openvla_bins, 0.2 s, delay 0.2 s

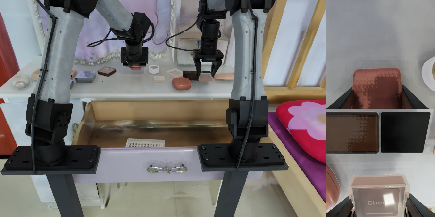R 159 -128 870, -2 85 53, 100 0 5, 50. L -114 -180 953, -8 28 96, 100 2 7, 42. Camera 413, 3 -84 -55

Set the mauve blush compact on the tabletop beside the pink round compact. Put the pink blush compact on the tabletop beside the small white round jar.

128 132 130 128 128 128 103 128 132 132 129 128 128 81
